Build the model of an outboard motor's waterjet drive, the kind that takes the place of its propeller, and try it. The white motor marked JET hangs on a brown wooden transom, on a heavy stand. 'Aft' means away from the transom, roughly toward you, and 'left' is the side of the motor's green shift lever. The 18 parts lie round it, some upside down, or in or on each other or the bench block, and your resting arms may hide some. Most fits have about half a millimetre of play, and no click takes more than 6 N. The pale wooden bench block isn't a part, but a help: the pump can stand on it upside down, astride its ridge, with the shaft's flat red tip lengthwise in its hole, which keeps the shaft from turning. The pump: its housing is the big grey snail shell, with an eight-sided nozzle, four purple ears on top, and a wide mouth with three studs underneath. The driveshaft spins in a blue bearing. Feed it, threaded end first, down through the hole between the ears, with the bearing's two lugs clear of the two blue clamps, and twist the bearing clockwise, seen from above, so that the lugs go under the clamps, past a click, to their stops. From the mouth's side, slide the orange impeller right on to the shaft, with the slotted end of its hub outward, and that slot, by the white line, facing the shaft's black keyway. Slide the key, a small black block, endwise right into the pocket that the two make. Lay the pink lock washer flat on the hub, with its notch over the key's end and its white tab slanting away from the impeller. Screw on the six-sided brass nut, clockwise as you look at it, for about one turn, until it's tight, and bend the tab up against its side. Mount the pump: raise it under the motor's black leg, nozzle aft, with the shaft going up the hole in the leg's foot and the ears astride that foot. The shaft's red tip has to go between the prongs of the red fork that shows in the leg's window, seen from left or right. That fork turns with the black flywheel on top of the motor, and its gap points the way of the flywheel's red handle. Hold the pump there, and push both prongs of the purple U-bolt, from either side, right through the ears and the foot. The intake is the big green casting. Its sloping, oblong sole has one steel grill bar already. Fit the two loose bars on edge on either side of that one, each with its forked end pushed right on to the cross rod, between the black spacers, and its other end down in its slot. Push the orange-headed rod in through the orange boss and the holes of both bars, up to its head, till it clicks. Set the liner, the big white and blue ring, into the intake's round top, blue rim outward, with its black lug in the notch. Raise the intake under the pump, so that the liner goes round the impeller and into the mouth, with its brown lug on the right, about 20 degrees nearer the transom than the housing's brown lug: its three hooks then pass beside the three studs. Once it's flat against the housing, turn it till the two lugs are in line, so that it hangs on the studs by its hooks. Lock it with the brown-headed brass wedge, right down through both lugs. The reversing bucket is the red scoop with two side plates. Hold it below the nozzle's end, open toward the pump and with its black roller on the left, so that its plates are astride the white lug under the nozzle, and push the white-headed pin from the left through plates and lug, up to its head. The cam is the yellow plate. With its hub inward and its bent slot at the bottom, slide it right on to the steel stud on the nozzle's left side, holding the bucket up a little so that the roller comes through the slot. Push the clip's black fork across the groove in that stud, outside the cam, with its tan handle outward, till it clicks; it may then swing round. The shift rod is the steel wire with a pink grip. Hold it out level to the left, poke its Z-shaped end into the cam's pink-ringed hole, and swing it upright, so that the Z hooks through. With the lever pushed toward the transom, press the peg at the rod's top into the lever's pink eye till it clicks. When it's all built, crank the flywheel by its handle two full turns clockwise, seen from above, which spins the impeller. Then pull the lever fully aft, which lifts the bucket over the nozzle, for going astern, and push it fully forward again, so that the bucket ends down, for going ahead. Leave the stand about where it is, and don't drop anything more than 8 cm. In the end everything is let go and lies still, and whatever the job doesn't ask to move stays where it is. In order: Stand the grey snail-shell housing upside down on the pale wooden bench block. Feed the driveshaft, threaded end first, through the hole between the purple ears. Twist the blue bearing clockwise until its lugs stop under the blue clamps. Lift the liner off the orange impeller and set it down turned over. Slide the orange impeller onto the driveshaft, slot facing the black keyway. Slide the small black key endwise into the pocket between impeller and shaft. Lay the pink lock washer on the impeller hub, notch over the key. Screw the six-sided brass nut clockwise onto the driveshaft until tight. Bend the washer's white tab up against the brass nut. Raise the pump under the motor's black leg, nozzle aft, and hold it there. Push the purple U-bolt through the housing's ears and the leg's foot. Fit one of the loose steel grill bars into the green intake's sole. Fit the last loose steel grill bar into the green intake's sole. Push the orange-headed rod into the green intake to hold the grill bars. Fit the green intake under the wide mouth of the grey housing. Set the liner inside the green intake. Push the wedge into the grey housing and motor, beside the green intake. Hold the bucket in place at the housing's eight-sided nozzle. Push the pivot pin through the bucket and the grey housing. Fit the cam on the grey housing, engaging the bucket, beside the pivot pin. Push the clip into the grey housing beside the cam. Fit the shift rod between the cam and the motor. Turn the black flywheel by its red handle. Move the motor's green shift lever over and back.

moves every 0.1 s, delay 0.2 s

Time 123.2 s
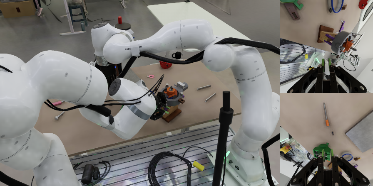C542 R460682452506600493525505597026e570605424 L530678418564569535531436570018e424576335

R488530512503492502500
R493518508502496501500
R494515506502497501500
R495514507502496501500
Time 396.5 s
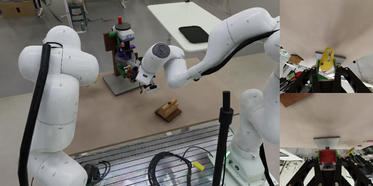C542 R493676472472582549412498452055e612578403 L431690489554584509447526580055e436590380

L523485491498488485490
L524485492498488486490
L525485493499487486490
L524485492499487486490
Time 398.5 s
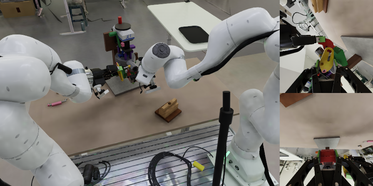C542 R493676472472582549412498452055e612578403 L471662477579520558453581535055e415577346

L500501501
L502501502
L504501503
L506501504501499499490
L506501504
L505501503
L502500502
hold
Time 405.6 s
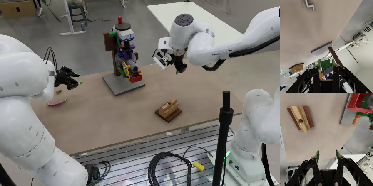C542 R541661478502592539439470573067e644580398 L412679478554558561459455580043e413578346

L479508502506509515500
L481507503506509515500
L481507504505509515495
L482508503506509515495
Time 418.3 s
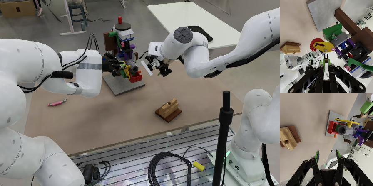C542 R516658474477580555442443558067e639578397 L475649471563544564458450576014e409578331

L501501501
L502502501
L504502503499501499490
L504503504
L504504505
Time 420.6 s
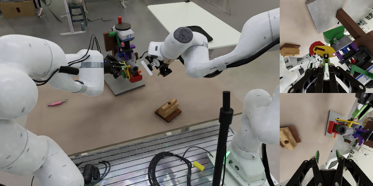C542 R516658474477580555442443558067e639578397 L476654475564544563458451577014e413577337

L499503502
hold
hold
hold
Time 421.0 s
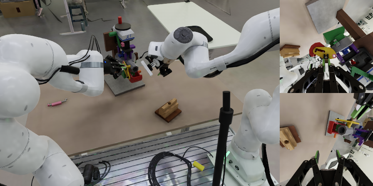C542 R516658474477580555442443558067e639578397 L476656475564544563458451577014e414577337

hold
L500501500499500500514
L500501500499500500506
L500500500499500500506
hold
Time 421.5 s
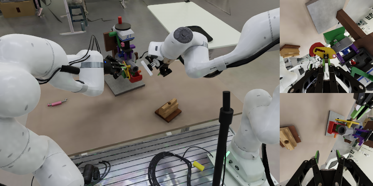C542 R516658474477580555442443558067e639578397 L476656475564544563458451577014e414577338

hold
hold
hold
hold
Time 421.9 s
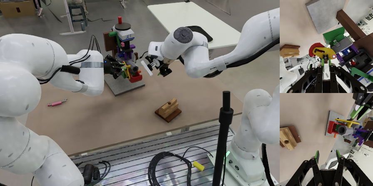C542 R516658474477580555442443558067e639578397 L476656476564544563458452577020e414577338

hold
hold
hold
R504500501499503501500 L497498497
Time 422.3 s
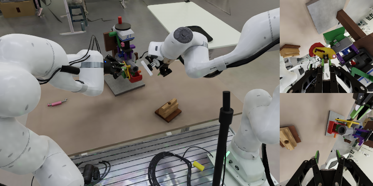C542 R516658474477580555442443558067e639578397 L476656476564544562458452577020e414577338

R508500502499505501500 L494497495
R516499504497510502500 L488493489
R522499505495513503500 L484491486501501501500
R526499505495515503500 L484493487502505503500
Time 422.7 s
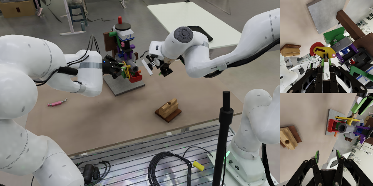C542 R519658474479581555446444563067e640578397 L475655474564544562458452577020e412577336

R526499504495516504500 L486497490503508504500
R526500504495516503500 L490503495504513505500
R526499505494515503500 L491505497506515507500
R526499505494516504500 L490507499507516507500
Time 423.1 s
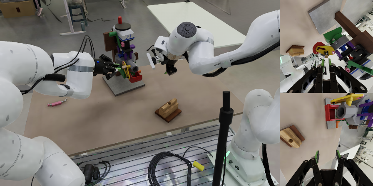C542 R529658477487584553465446577067e644579395 L469653469568545558468447578020e407578330

R526499505495516504500 L490507501507516507500
R526500505495516503500 L490507501506517507505
R526500505494516504500 L488507501506516508505
R526499505494515504500 L487507501507516508500
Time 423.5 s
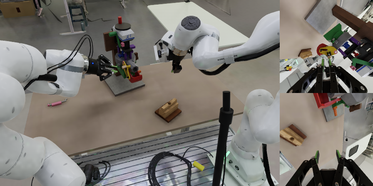C542 R540657480495587548488451587067e648580393 L466655468575548546493437577021e407578331

R526498505495515504500 L487508500507516507500
R524499504495515503500e502501490 L485509500506516507500
R523499505495515503500e499500490 L485509500506516508500
R516499504496511502500 L484509500506516508500
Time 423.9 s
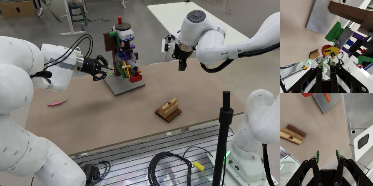C542 R552657482500591542511458590067e651581391 L461659467578553532518431570025e409578336

R509499502497506502500 L484509500507517507500
R503500499499503501500 L482509501507517507505
L482510501506516508505
L481510500506516508505
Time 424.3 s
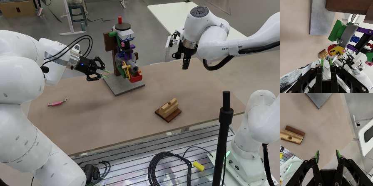C542 R558657484503593537525463590067e651582389 L454663466578560519542428556025e412578343

L481510500507516507500
L479510500507516507500
L479510500507516508500
L478511500506517508500
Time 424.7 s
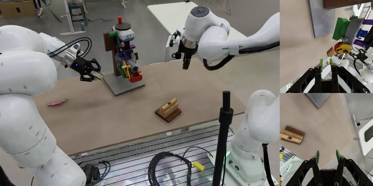C542 R558657484503593537526463589067e651582389 L447667466574567507561430536032e417578351

L477512500506517507500
L476513500506516507500
L476512500507516507500
L475511499507516507505
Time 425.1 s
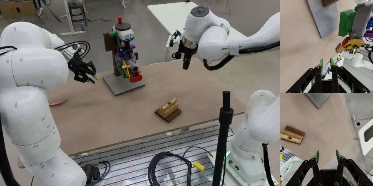C542 R558657484503593537526463589067e651582388 L437673465566575496575435513032e422579358

L475512499507516508505
L474514499507517508500
L473514500507517507500
L470515501506516507500
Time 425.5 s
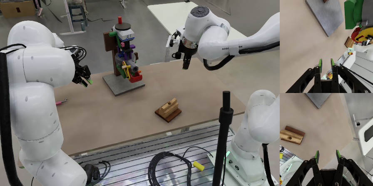C542 R558657484503593537526463589067e651582388 L427678464555583490582444488037e424581362

L470515500506516508500
L470515500507516508500
L470515499507516507500
L469517499507516507500
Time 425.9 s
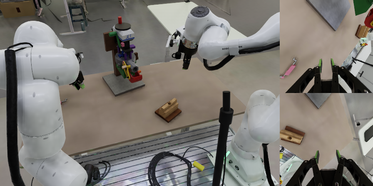C542 R558657484503593537526463589067e651582388 L415684463542590486582456463037e426582366

L469516500507516508500
L469517500507516508500
L468517499507516507500
L480511499504509504500
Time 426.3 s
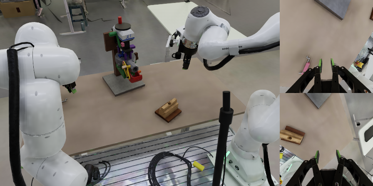C542 R558657484503593537526463589067e651582388 L402690463528595486575470441037e426583367

L480511500504509504500
L475512501506514506500
L478512500505510505500
L478512498504509504500
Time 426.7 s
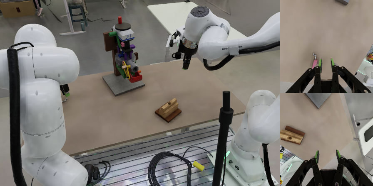C542 R558657484503593537526463589067e651582388 L392695462518598489565480426037e425583367

L476511501505512505500
L475513499504510505500
L482511499503507504500
L485508501503507503500e495501501
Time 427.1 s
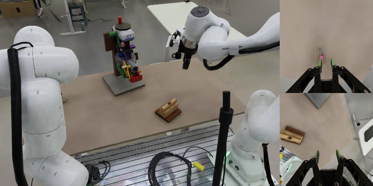C542 R558657484503593537526463589067e651582388 L382700461509599493554489416037e425583368

L484508501503506503500e494501501
L487507500503505502500
L492503501502505502500
L495503500501503501500
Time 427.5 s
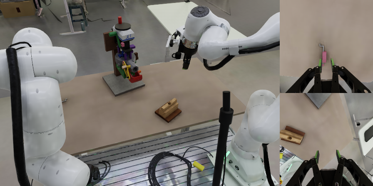C542 R558657484503593537526463589067e651582388 L376704461504600497546495411037e423583369

L493503500501502501500
L492504500502503501500
L493505501502504502500
L493505501501503501500
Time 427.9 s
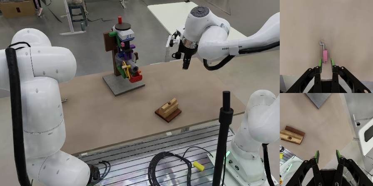C542 R558657484503593537526463589067e651582388 L373705461502600498542497409037e423583369

L496503501
L498501501
hold
hold
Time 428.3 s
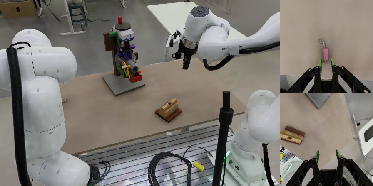C542 R558657484503593537526463589067e651582388 L371706461501600499539499408037e423584370

hold
hold
hold
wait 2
L499502501
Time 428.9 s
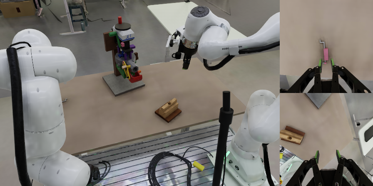C542 R558657484503593537526463589067e651582388 L371706461501600499539499408037e423584370

L499504501
L499508500
L500508501
L499509500501500501500
L500505500
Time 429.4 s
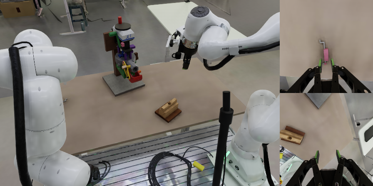C542 R558657484503593537526463589067e651582388 L371708461501600499539499408037e423584371

L500505500
L500506501
L499506501
L499504500
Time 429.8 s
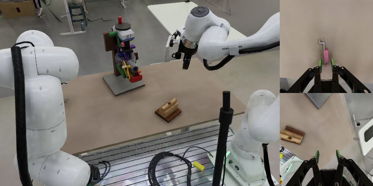C542 R558657484503593537526463589067e651582388 L371710461501600500539500408037e424585372

L500501500
hold
hold
L500501500500501500463
L500501500500501500463
